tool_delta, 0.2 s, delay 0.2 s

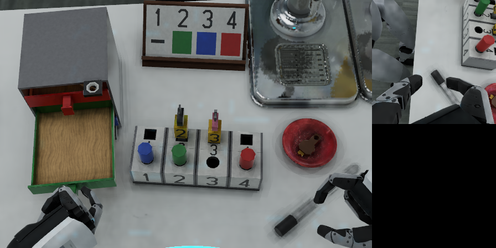R 186 713 234, -69 72 4, -4 -9 99, 33, tips 11 108 170, 8 162 177, -1 112 105, -22 117 102, -41 128 102. L -211 761 279, -12 57 81, 95 -16 25, 40, tips 14 106 164, 20 168 177, 17 111 102, 38 117 97, 57 126 94. Camera 843, -2 88 48, 100 3 0

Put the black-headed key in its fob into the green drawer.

R500500500500500500504t500500500i500499500r500500500l500500500 L499501500500500499509t500500500i500500500l500500500
